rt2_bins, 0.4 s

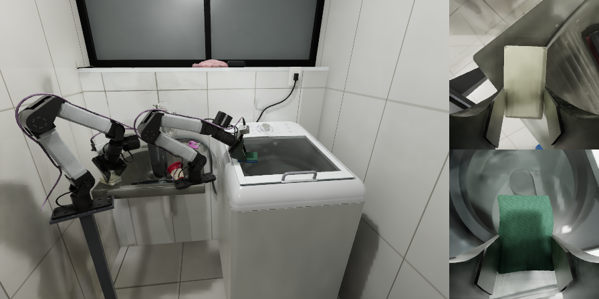R -46 -478 111, -39 -78 -49, -84 52 -16, 64. L 132 124 48, 45 35 -83, 58 -82 -3, 50. Camera -873 43 535, 83 -41 -38, -45 -90 0

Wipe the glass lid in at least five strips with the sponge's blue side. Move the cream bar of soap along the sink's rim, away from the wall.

0 91 141 124 126 120 112 185 128 127 128 128 127 128 231
